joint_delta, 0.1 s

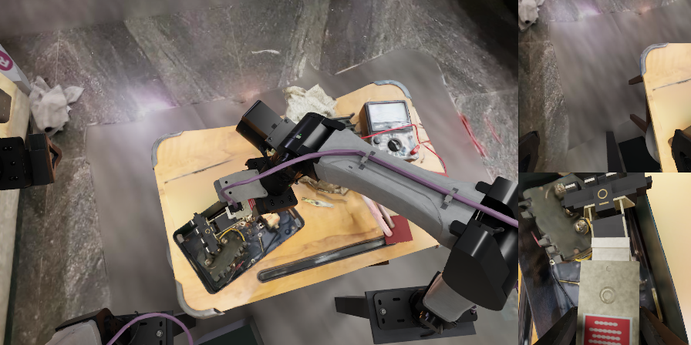R joints 46 107 85 -57 -25 -58, 222 17 128, -18 41 -89, 96 28 -6, 37. L joints 13 75 90 -78 7 11, 279 355 302, 48 -1 -88, 0 -100 1, 90. Camera 53 21 798, 33 -3 -95, -9 -100 0

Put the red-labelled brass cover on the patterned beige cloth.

R474439446571545621496
